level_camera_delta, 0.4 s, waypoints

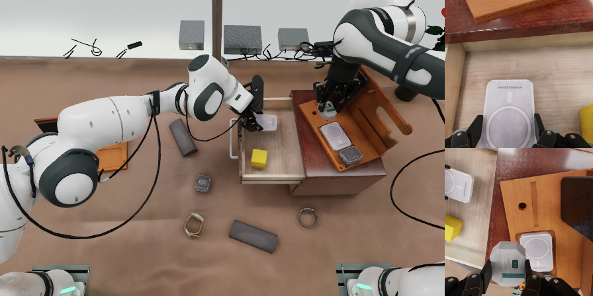R 339 688 490, 0 97 -25, 98 5 21, 44. L 158 852 540, 62 78 -5, -7 0 -100, 66. Camera 1021, 2 89 45, 100 -2 0

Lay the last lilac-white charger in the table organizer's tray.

R507532540502489494460 L500500500500500499460
